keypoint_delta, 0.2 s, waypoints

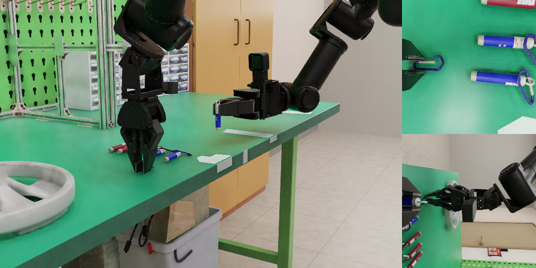R 47 199 1182, -68 0 -73, -73 1 68, 13. L -122 286 980, -1 100 0, 92 1 -39, 13. Camera 297, 0 22 98, 100 0 0

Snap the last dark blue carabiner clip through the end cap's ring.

R500500500491500509509500491 L503489501490500503514501494
